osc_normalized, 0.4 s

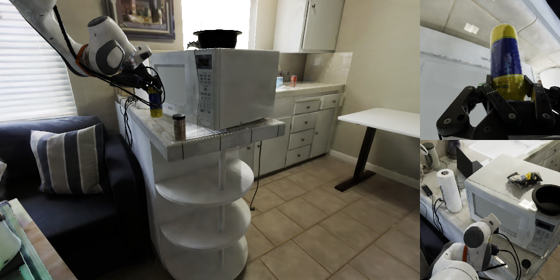R 639 151 141, 66 17 -73, -25 97 -1, 58. Camera 59 -628 271, 73 58 -36, 62 -78 -1

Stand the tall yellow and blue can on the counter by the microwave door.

[0.000, 0.003, -0.088, -0.002, 0.005, 0.001, 0.61]
